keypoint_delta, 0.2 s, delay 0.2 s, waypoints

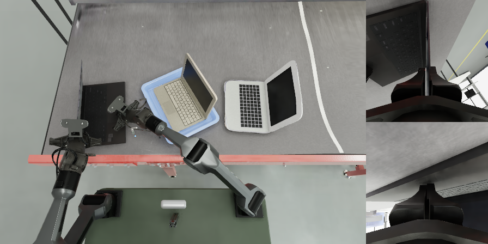R -305 873 352, -67 66 34, -52 -10 -85, 0. L -414 748 220, -41 69 59, -89 -44 -10, 5. Camera 897, -1 94 34, 100 1 0

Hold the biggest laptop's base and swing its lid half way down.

R500499500501502499501502499 L566544511455454498439462496
